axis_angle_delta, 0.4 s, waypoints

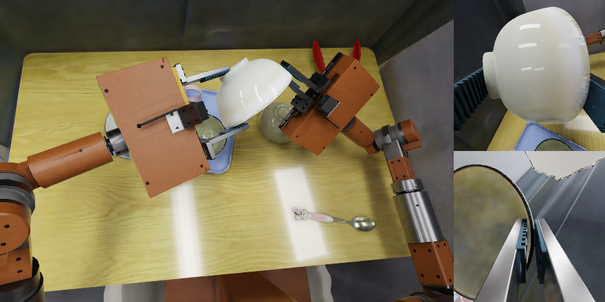R 432 -27 296, 23 78 58, 59 -58 56, 7. L 395 63 283, 41 -89 -17, -85 -31 -42, 78. Camera 207 105 629, 30 -9 -95, -8 -99 7

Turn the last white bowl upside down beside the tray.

right position: 0.1 0.0 0.0; rotation: 0.65 0.62 -0.44 0.4; gripper: 3.2
left position: 0.0 0.0 0.0; rotation: 0.54 -0.70 -0.46 0.1; gripper: 3.8
